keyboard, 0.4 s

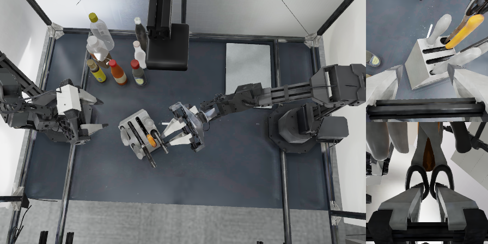R -58 723 138, -85 1 -52, 48 43 -76, 16. L -232 680 206, 69 69 22, 27 5 -96, 61. Camera 1037, 0 96 26, 100 0 0

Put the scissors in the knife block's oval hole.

R> a9 f40 w16 x16
